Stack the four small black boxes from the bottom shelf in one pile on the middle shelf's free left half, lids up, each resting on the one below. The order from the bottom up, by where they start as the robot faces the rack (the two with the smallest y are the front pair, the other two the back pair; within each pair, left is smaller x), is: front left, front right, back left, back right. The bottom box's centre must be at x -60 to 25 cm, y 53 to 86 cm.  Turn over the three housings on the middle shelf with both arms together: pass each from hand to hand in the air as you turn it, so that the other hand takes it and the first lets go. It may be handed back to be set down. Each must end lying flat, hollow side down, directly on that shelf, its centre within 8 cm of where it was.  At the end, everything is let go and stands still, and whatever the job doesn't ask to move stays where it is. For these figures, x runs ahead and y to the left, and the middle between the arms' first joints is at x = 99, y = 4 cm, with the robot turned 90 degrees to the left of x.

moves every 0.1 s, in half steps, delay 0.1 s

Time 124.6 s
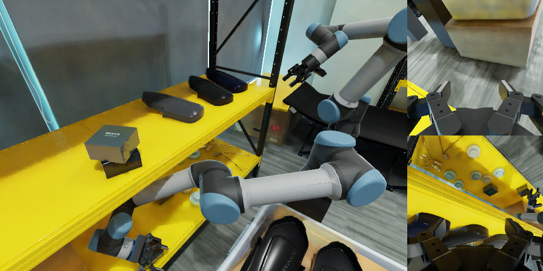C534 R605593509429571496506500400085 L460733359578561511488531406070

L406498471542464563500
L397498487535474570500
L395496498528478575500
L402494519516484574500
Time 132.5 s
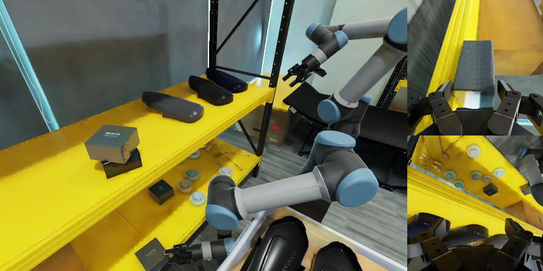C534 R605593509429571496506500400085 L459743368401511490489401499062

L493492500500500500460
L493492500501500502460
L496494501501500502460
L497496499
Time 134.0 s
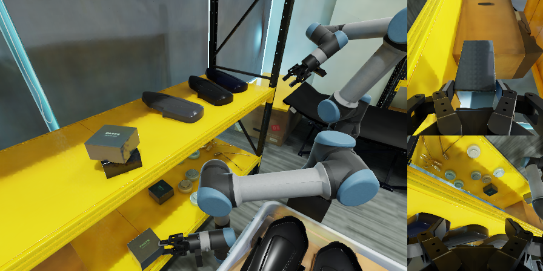C534 R605593509429571496506500400085 L456716364401506486494400500058

L503342464494486513490
L513344462495482511490
L519346461497480509490
L532350455496476508490
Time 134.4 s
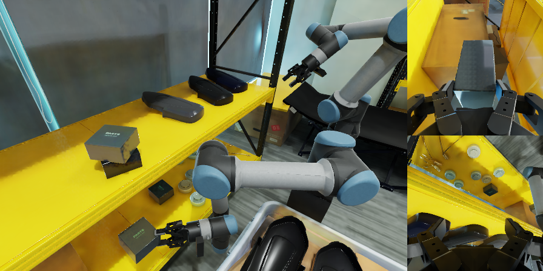C534 R605593509429571496506500400085 L458684357403497475502400503058

L537352451497474507490
L546356450496474505490
L552356451499474506490
L554356455499478506490
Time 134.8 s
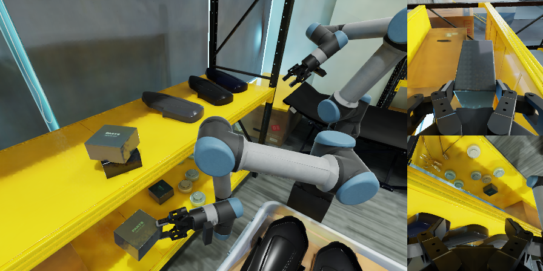C534 R605593509429571496506500400085 L464661349408493461505400505058

L553354460501482504490
L544350473501490504490
L540348481501496504490
L527344494500506507490
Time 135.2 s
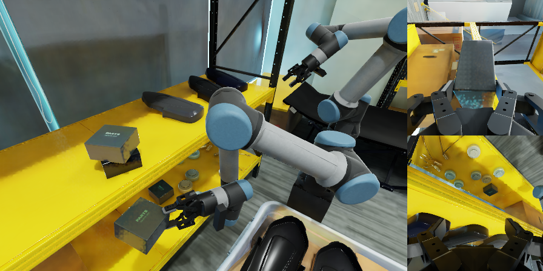C534 R605593509429571496506500400085 L474630342413490452509401505058

L521344503500512507490
L508342516501518509490
L506344523501520509490
L493346536501526509490
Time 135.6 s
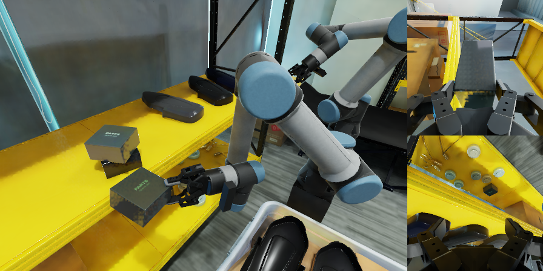C534 R605593509429571496506500400085 L476605343410486459514401504058

L487350545500530507490
L462368566500540500490
L445384580499544496490
L426426598499550484490
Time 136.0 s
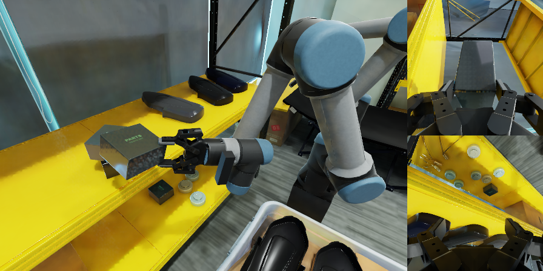C534 R605593509429571496506500400085 L470576355403484483516401500058

L421458605498550475490
L435492589497540473490
L449500568496530479490
L475506531497514488490
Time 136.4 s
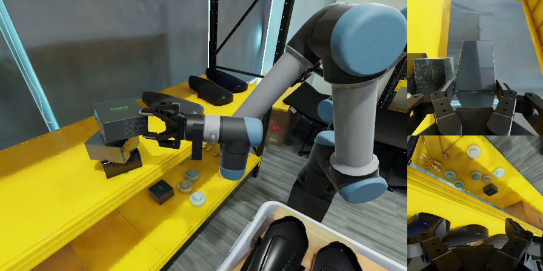C534 R605593509429571496506500400085 L458572371400498508502400499058

L488502515498506494490
hold
hold
hold
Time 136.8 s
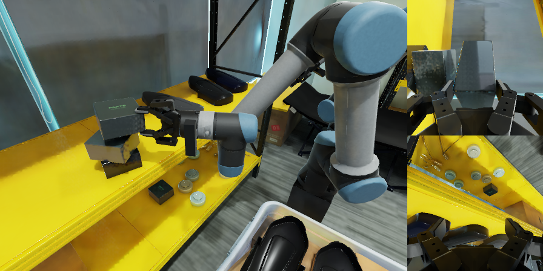C534 R605593509429571496506500400085 L457571373401500511500400500058

hold
L485510503
L470518506
L457526507
L455526508
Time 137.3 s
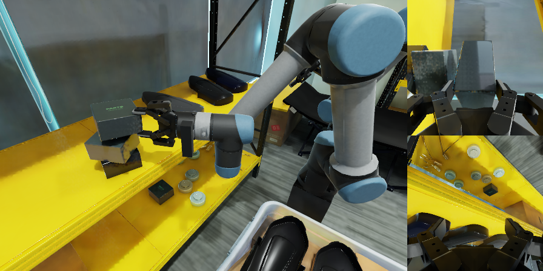C534 R605593509429571496506500400085 L453573373401500511500400500058

L466524506
L477520506
L491516504500500500526
L495512503500500500526
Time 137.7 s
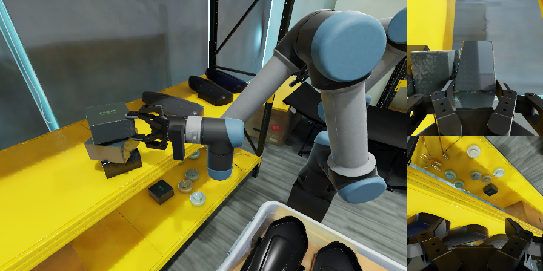C534 R605593509429571496506500400085 L449576374401500511500400500058

L498508501500500500526
L498506501500500500519
L527506497499500498506
L558504493
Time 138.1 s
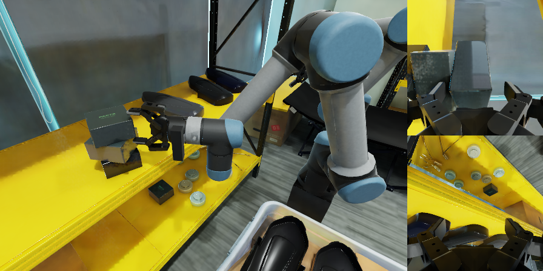C534 R605593509429571496506500400085 L449577374401500511500400500084

L575502491
L571496491
L543498493
L521498496
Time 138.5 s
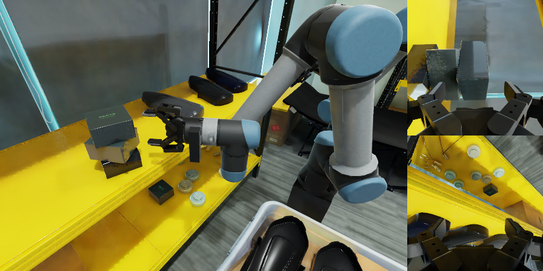C534 R605593509429571496506500400085 L462577373401501511499400500084

hold
hold
hold
L504534495508502487485
L507566493514506474485
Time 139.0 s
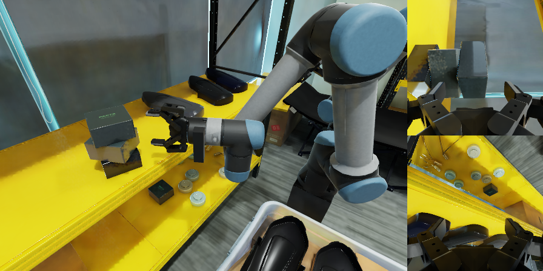C534 R605593509429571496506500400085 L462577372401502511498400500083

L515616490524508453487
L522642490528508441500
L529662490534506432500
L532660491535506431500
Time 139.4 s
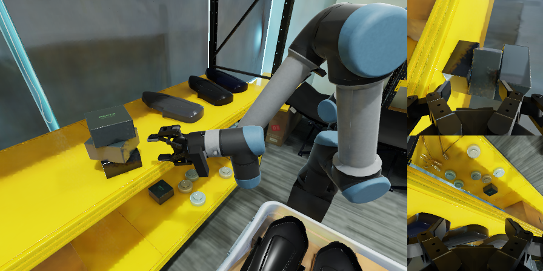C534 R605593509429571496506500400085 L465597371406528518470406487070

L534660494535504431500
L537662497534502429500
L535664506533502427500
L534662508534502425500
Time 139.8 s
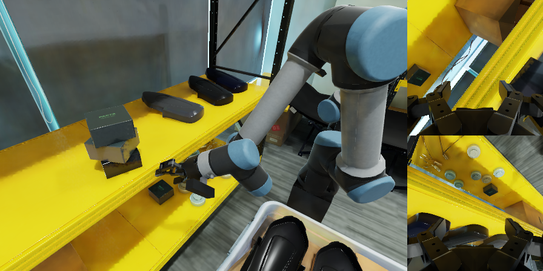C534 R605593509429571496506500400085 L472630370430564531429437468070

L533660514534502422500
L534660516533500420500
L537656519530500420500
L538652521530498420500
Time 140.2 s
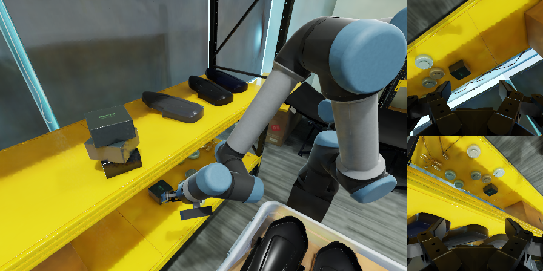C534 R605593509429571496506500400085 L478658373467582547409486460070

L539644519528498419500
L539640519527496417500
L538630518524498417500
L536624517522496418500
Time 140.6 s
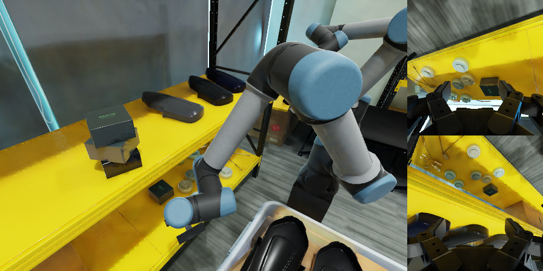C534 R605593509429571496506500400085 L485680376503580559414533461070

L533614517517498421500
L532610515514498421500
L530602516511500423500
L527600518508500422500
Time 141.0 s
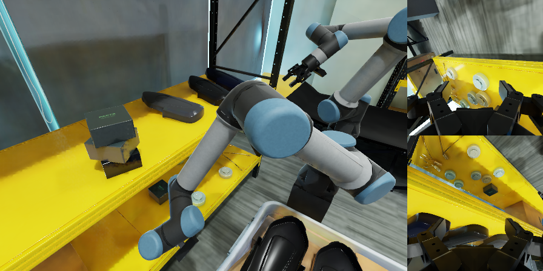C534 R605593509429571496506500400085 L491702379543559568447578466070

L523592521503504421500
L520590523500506421500
L517580529491514422500
L513574537485522423500
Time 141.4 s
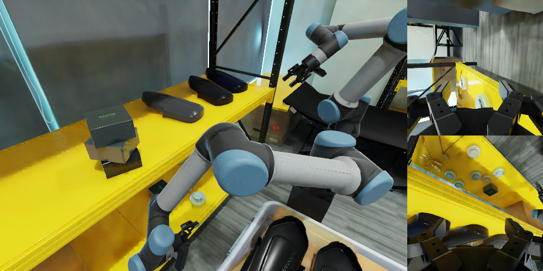C534 R605593509429571496506500400085 L494718383567532567488594467070

L508558548475534430500
L504550553471540438500
L503536558463548452500
L502532561462552461500
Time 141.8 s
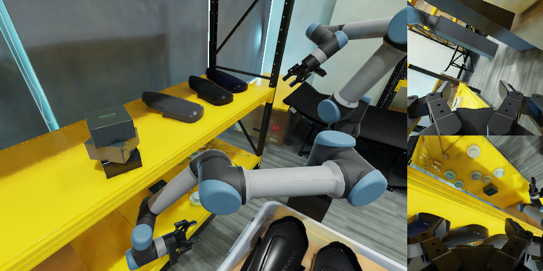C534 R605593509429571496506500400085 L494726392589510545515586450070

L501522562461558471500
L501520562463560477500
L500514558467558486500
L502512554469556489500
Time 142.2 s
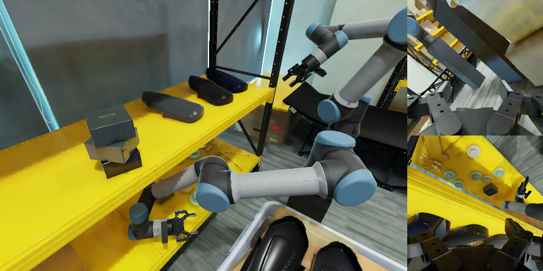C534 R605593509429571496506500400085 L494729401599504514507571430070

L476500543482538505500
L448492534492522517500
L424474527504506531500
L418464526506504534500
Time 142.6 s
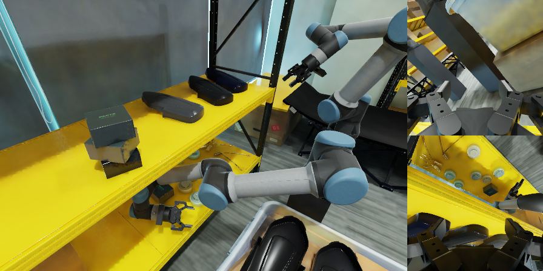C534 R605593509429571496506500400085 L486727409599512491486563424070

L431462519507502529500
L446466517506502523500
L473482511503500512500
L492494506
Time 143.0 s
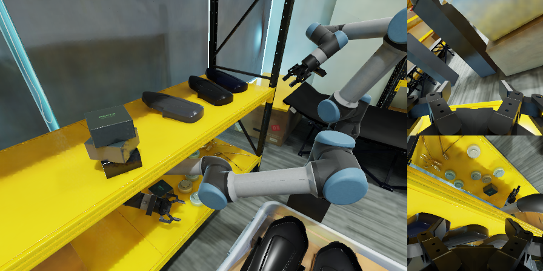C534 R605593509429571496506500400085 L475721412596528492476563426070

hold
hold
L503504501
L503504501
